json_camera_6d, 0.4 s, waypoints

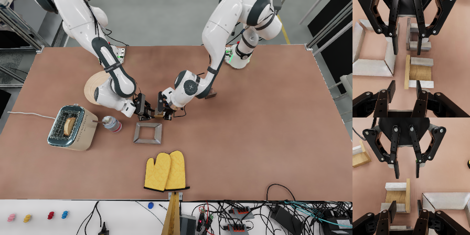R -154 -23 912, 65 27 71, -1 94 -34, 44. L -76 -22 909, -41 31 86, 0 -94 34, 43. Camera 931, -1 -35 -94
{"right": {"position": [-0.154, -0.023, 0.912], "rotation": [0.762, -0.219, -0.610, -0.005, 0.939, -0.344], "gripper": 0.044}, "left": {"position": [-0.076, -0.022, 0.909], "rotation": [-0.914, -0.139, -0.382, 0.001, -0.940, 0.340], "gripper": 0.043}}

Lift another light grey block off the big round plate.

{"right": {"position": [-0.183, -0.045, 0.866], "rotation": [0.773, -0.197, -0.603, -0.025, 0.940, -0.340], "gripper": 0.044}, "left": {"position": [-0.064, -0.062, 0.824], "rotation": [-0.873, -0.086, -0.479, 0.012, -0.988, 0.155], "gripper": 0.044}}
